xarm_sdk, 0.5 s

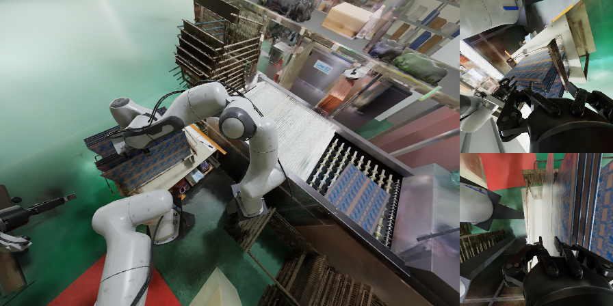R 341 307 373, -9 13 -99, 91 42 -3, 35. L 135 582 437, 51 -46 -72, 12 87 -47, 87. Camera -105 0 1104, 42 -22 -88, -25 -96 12
right.set_servo_cartesian([341.2, 307.2, 373.3, -178.2, -8.9, 114.3])
right.set_gripper_position(338)
left.set_servo_cartesian([134.9, 582.2, 437.3, -147.1, 30.4, -169.9])
left.set_gripper_position(844)

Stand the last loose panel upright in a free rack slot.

right.set_servo_cartesian([345.0, 304.4, 375.5, -178.2, -8.9, 114.2])
right.set_gripper_position(448)
left.set_servo_cartesian([135.1, 582.3, 437.3, -147.1, 30.3, -169.9])
left.set_gripper_position(850)
